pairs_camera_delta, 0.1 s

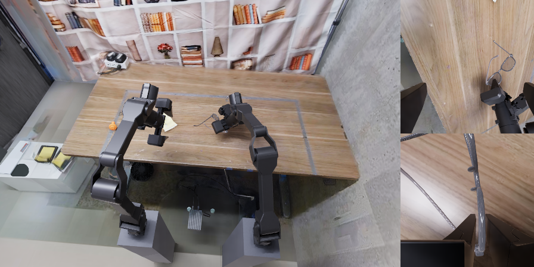R 132 -40 1138, -25 23 94, 88 -35 32, 8. L -132 -30 893, 34 20 92, 18 -97 15, 84. Camera 945, 1 -57 -82

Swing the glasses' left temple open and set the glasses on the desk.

R: position x=+2 y=+1 z=-4 rotation rx=-0.8 ry=-0.1 rz=+0.1 grip=+21 | L: position x=+0 y=+0 z=+0 rotation rx=+0.0 ry=+0.0 rz=+0.0 grip=+2
